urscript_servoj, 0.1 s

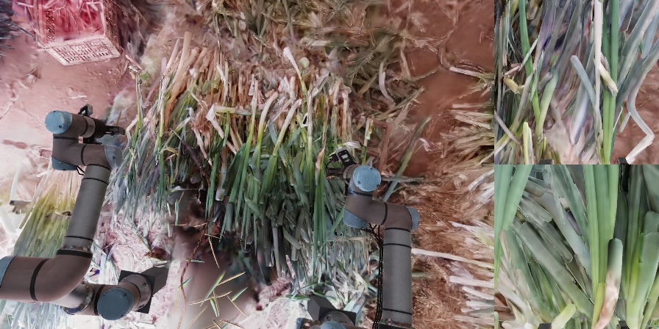R joints 89 -75 89 -115 -89 -2, 646 -324 680, 21 1 -98, -3 100 0, 49. L joints 96 -70 85 -115 -102 -1, 658 601 655, 19 -20 -96, -11 97 -22, 47. Camera 405 5 1937, 16 3 -99, 17 -99 0
servoj([1.5517, -1.3064, 1.5473, -2.0154, -1.5537, -0.0385]) # right
rq_move(114) # right
servoj([1.6830, -1.2136, 1.4860, -2.0130, -1.7880, -0.0235]) # left
rq_move(119) # left

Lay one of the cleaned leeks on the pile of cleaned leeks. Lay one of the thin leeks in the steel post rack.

servoj([1.6478, -1.1128, 1.3390, -1.9145, -1.5604, 0.0336]) # right
servoj([1.7374, -1.0132, 1.2619, -1.8761, -1.8464, 0.0079]) # left
rq_move(121) # left
